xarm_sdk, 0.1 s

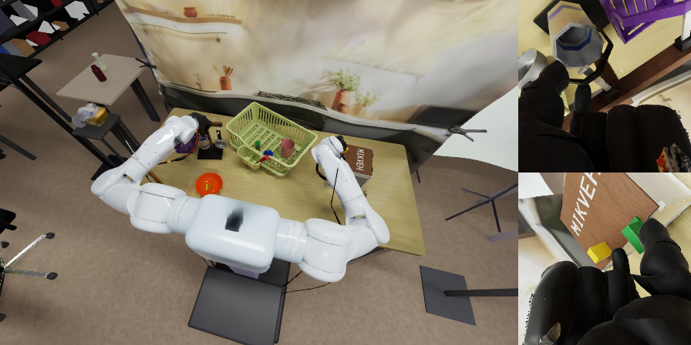R 508 -319 235, -8 -25 -96, -97 24 2, 27, tips 13 -122 207, 9 -166 191, -4 -126 111, 10 -126 101, 20 -115 89. L 499 352 238, 4 -26 -97, 98 22 -2, 20, tips 13 141 194, 18 165 185, -1 135 104, 16 126 89, 28 121 85. Camera -138 -92 1042, 50 12 -86, 24 -97 0
right.set_servo_cartesian([507.6, -319.3, 234.9, 179.0, -15.2, -103.8])
right.set_gripper_position(236)
right.move_thumb(12.7, -121.6, 207.4)
right.move_index(9.3, -166.1, 191.2)
right.move_middle(-4.4, -125.7, 110.7)
right.move_ring(9.8, -126.2, 101.3)
right.move_little(19.9, -115.5, 89.1)
left.set_servo_cartesian([499.2, 352.4, 238.1, -178.9, 14.9, 102.8])
left.set_gripper_position(177)
left.move_thumb(13.5, 141.4, 194.2)
left.move_index(18.2, 164.9, 185.1)
left.move_middle(-1.3, 134.6, 104.1)
left.move_ring(15.9, 126.1, 88.6)
left.move_little(28.5, 121.4, 84.9)

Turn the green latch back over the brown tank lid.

right.set_servo_cartesian([500.4, -308.6, 252.7, 179.4, -10.5, -102.5])
right.set_gripper_position(263)
right.move_thumb(13.5, -122.3, 207.1)
right.move_middle(-4.4, -125.7, 110.6)
left.set_servo_cartesian([500.0, 356.7, 260.3, -179.6, 14.8, 102.6])
left.set_gripper_position(208)
left.move_thumb(14.3, 142.1, 193.7)
left.move_index(18.2, 164.8, 185.0)
